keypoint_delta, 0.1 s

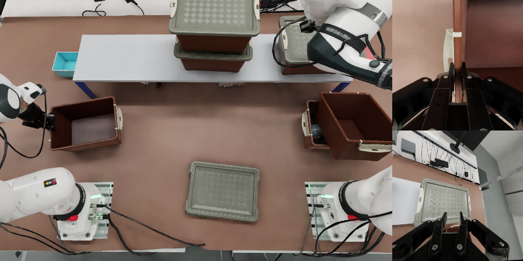R 399 604 555, 48 77 41, 85 -53 -1, 39. L -634 915 329, 7 99 -15, 98 -5 18, 11. Camera 1036, -2 95 32, 100 3 0

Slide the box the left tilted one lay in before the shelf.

R500500500497502501504497501 L510483502490499498511499503
